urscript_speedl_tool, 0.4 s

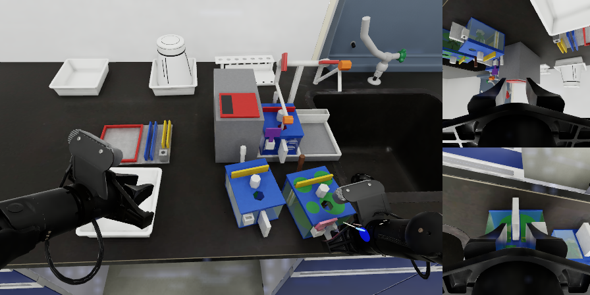R 270 524 220, -12 90 41, -96 -1 -26, 26. L -133 385 244, 46 59 67, -84 5 54, 30. Camera 604, 2 75 66, 100 -3 0

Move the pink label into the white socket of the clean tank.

speedl(in_tool([-0.020, -0.093, -0.153, 0.36, -0.32, 0.39]), a=5) # right
rq_move(179) # right
speedl(in_tool([-0.019, -0.222, 0.165, 0.55, -0.08, 0.37]), a=5) # left
rq_move(164) # left
